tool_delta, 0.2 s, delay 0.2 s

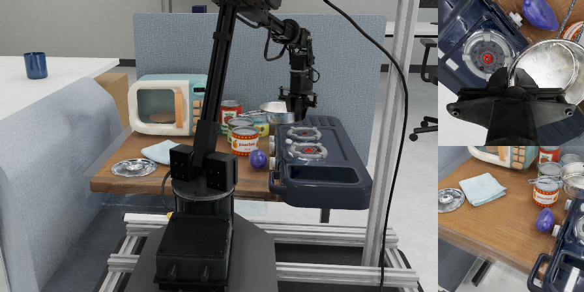R 172 279 921, 2 100 0, -68 1 73, 8. Camera 398, 0 36 93, 100 0 0

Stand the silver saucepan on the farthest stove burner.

R459499506499501467492
